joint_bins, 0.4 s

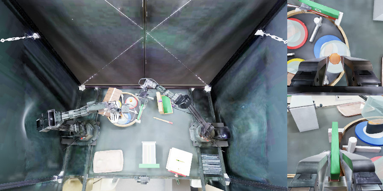R joints -40 54 -43 60 106 -111, 178 26 130, -87 24 -42, 28 96 -2, 14. L joints 21 -19 31 -6 60 18, 92 171 202, 2 -32 -95, -100 -7 1, 21. Camera -221 -1 1245, 42 1 -91, 1 -100 0

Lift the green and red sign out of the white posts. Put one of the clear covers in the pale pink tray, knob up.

126 102 151 123 128 130 0 89 102 150 140 130 93 34
